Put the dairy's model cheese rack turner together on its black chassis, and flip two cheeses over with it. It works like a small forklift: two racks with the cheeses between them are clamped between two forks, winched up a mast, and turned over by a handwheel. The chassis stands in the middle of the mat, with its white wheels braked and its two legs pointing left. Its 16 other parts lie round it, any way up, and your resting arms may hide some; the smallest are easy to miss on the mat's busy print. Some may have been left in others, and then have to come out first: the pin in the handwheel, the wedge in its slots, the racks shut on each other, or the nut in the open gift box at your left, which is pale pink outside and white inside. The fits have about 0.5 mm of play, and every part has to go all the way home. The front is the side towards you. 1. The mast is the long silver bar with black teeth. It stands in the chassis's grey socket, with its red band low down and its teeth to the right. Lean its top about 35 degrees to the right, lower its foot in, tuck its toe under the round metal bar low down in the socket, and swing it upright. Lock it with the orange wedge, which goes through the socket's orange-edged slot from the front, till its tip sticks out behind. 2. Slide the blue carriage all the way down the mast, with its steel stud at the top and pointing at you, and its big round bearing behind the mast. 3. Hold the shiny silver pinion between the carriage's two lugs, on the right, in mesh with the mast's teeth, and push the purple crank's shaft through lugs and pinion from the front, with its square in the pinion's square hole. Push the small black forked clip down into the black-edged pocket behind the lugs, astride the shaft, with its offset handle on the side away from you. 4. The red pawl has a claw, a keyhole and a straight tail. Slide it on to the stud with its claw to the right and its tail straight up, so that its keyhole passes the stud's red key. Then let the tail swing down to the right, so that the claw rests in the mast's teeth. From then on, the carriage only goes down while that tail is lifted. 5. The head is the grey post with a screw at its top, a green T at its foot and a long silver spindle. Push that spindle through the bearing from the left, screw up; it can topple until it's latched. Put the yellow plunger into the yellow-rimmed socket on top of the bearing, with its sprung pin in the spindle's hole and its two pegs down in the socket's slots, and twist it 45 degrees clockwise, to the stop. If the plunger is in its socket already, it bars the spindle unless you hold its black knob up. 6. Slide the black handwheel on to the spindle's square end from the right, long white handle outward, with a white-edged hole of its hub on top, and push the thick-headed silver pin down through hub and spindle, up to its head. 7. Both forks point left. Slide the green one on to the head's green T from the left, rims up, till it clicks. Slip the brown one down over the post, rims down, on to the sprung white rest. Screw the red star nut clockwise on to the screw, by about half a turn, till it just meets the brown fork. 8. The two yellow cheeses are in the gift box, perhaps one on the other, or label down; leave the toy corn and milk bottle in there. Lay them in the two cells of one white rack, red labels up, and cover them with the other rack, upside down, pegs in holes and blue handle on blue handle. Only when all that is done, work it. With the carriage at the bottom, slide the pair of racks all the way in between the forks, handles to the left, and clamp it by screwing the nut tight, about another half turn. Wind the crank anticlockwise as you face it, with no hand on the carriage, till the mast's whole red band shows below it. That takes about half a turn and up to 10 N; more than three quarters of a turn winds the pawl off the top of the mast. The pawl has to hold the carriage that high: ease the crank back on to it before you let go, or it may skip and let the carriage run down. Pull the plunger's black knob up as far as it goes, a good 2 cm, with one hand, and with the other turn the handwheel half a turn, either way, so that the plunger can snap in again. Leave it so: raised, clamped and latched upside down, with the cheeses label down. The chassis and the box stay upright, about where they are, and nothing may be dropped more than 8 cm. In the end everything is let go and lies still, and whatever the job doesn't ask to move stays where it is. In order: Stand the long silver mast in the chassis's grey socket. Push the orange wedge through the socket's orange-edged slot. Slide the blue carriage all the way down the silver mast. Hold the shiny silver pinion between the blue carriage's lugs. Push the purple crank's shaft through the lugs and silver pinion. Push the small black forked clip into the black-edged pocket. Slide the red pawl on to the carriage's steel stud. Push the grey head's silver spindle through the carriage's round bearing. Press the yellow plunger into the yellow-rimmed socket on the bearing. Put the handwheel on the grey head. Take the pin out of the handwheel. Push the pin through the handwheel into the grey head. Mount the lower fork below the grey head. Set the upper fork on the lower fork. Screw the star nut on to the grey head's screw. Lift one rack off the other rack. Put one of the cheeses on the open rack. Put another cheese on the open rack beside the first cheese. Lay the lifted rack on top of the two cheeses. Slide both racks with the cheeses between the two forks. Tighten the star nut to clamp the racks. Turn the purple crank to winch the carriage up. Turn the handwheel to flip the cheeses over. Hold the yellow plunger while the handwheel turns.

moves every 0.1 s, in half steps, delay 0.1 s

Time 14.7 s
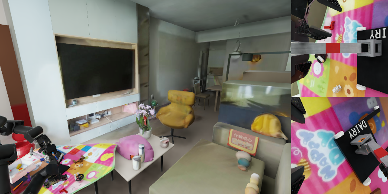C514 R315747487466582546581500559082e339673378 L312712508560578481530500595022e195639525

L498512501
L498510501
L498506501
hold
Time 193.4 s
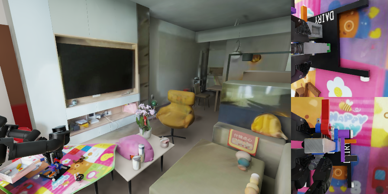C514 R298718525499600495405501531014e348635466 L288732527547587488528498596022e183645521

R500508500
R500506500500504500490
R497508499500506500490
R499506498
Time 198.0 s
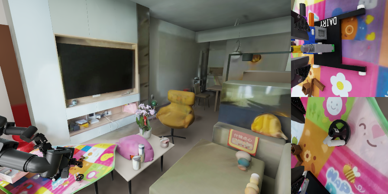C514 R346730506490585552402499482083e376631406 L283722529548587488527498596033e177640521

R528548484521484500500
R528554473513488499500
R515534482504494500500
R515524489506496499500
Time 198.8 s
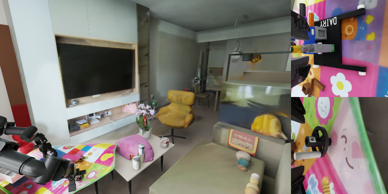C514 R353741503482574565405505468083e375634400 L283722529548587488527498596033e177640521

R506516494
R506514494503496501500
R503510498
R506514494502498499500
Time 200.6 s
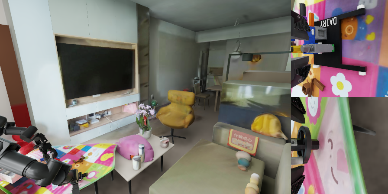C514 R354751508479571567407506464083e373643405 L283722529548587488527498596033e177640521

R501504502500502500460
R502500499500502500460
R500500500500500500460
R500500500500500500460
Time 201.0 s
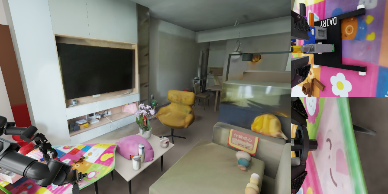C514 R354752508479571567407506465072e373644405 L283722529548587488527498596033e177640521

R500498500500500500460
R502480499
R502460499
R503446505
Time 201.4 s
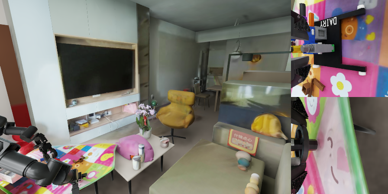C514 R354749507479572566407506465072e373642404 L283722529548587488527498596033e177640521

R499444507
R498466505
R500486504
hold
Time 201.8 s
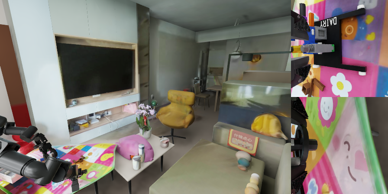C514 R354742508479571567407506464072e375638402 L283722529548587488527498596033e177640522

hold
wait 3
R479486516500492504490 L510474501496502498493
R457472534500486509490 L521448504495502496493
R448464546501484511490 L527436512498500492495
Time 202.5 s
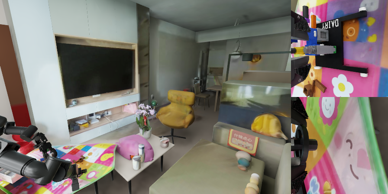C514 R350740510474571565408503460072e375638404 L284718529549586486528500596029e178639522

R448464546501482511490 L542448509494504490500
R449464545501482511490 L552462507490506487500
R456466544503484510490 L557470511490504487500
R456466544501484511490 L561484514488504484500
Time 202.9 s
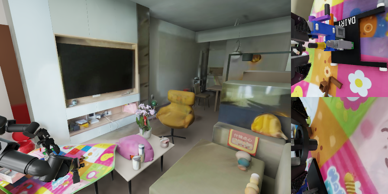C514 R339733519460568562414497449072e374639410 L293709530555581479531504595028e182638524

R453468543500482509490 L569494516487506482500
R457466543502484508490 L561504514488506484500
R475480525501492506490 L539502508493504488500
R481486520500494504490 L527502508495502491500
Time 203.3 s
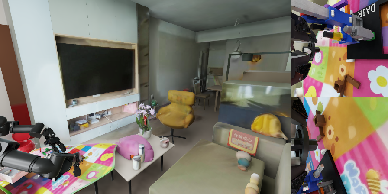C514 R331727526450565558420492440072e373640416 L305708533563572471536507593028e188641524

R479486519500492504490 L530500508495504491500
R476482523500492504490 L531500506495504491500
R483488519500494504490 L525502504496504493500
R486490515500494504490 L521502504496502493500
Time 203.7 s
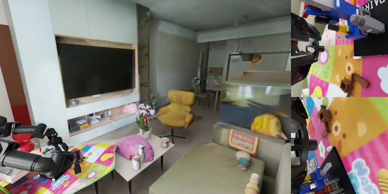C514 R327724529445563555424489436072e373641420 L310707534566567466539508592028e192643524

R488492511 L516502505497502495500
R492492509501496502490 L513502502
R492494509 L512500500498502497500
R492494509 L512500500
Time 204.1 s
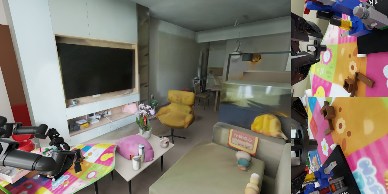C514 R325723530443562553426488434072e372641422 L313707535568564464540508591028e195644523

R491494508501498502490 L511502503498500497500
R491494508501496502490 L512500500
R492496507 L507502501499502498500
R498498505 L503502498
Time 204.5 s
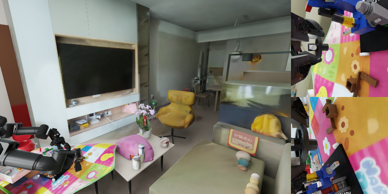C514 R323722532441562552427488433072e372641423 L315707535569563463541508591028e196645523

hold
hold
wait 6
L509510495
L516518491499502498500
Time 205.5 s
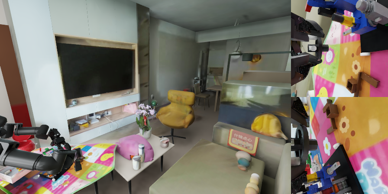C514 R323722532441562552427488433072e372641423 L315708535569563463541508591028e197645523

L516520488
L515518489
L516514491
L516514491
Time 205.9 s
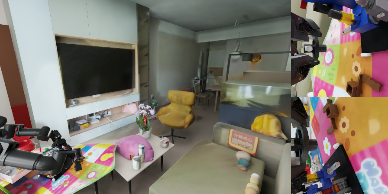C514 R323722532441562552427488433072e372641423 L319711533569562462542509590028e200647522

L509508495501500502472
L503502498501500502472
L501498502500500500481
L501498502500500500488
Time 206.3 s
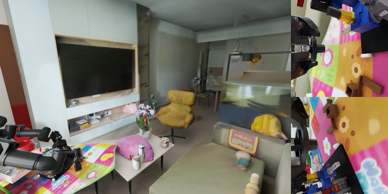C514 R323722532441562552427488433072e372641424 L320713532568562462542509590013e201648522

L501498502500500500488
L501498502500500500488
L493498504
L488496507
L481496511
L479496512
L477496513
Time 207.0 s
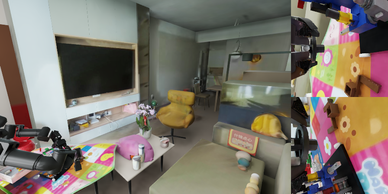C514 R323722532441562552427488433072e372642424 L317712533568563462542509590013e200647522

L479496512
L483496510
L486496508
L488496507
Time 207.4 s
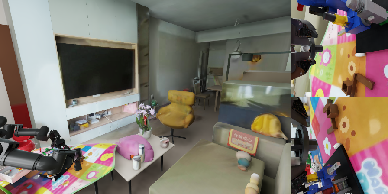C514 R323722532441562552427488433072e372641424 L314712535568563462542509590013e197647522

L490496506
L490496506
L490496506
L490496506
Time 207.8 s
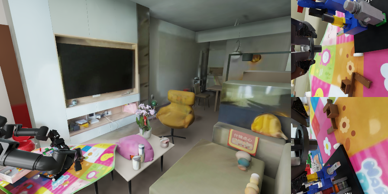C514 R323722532441562552427488433072e372641424 L312712536568563462542509590013e195646522

L491496505
L496496505
L499496503
hold
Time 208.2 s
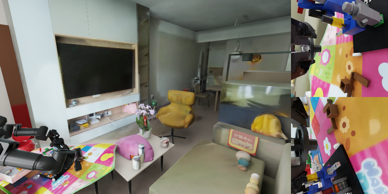C514 R323722532441562552427488433072e372641424 L311711537568563462542509590013e195646523

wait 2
R503500494488510502490
R508500486475520505490
R506492487472522504490
R506490487472522504490
R506492487472522504490
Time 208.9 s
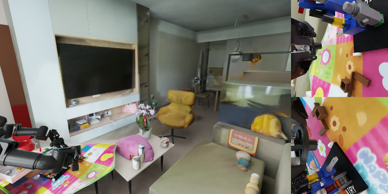C514 R325723528447570548418472450072e373639424 L311711537568563462542509590013e195646523

R508494486472522504490
R507494489473520506490
R508494491473522506490
R510494490474524503490
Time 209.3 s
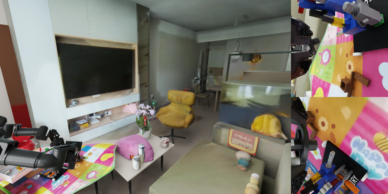C514 R328723524452578540412460473072e373637427 L311711537568562462542509590013e194646523

R510494490474522503490
R510496490472522504490
R511498491472522504490
R508502491472524504490
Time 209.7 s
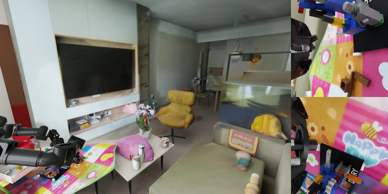C514 R329722521455584531411454497072e371636431 L311711537568562462542509590013e194646523

R508506491474526503490
R507510492475526505490
R506512490475526505490
R506514490474524503490
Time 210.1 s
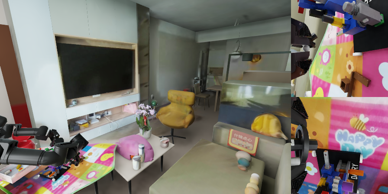C514 R331724519458588523415453523072e370637435 L311711537568562462542509590013e194646523

R505514488472524504490
R503514489472526504490
R506516490474526503490
R505516488475526505490
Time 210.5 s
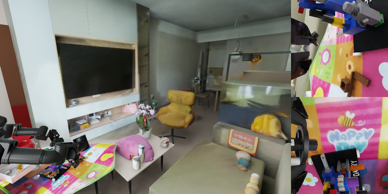C514 R332726516458590513423457548072e368639438 L311711537568562462542509590013e194646523

R505516488474526503490
R503516489472526504490
R498514492473526506490e488522507
R496514498475526505490e488524507
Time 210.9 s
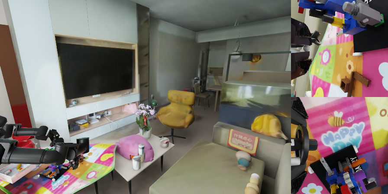C514 R333729514457590504436467570072e366641440 L311711537568562462542509590013e194646523

R490512503477528508490
R488510507477528508490
R493512504476528507490
R490512503474526508490
